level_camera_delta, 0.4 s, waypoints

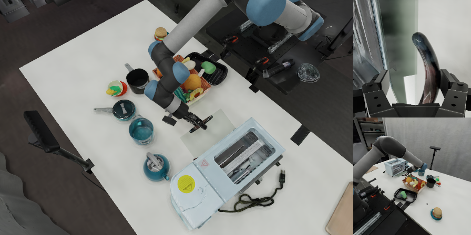R 111 942 435, 74 60 -30, -40 75 53, 56. Camera 1018, 0 89 45, 100 0 0

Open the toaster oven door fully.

R495524502504500502501
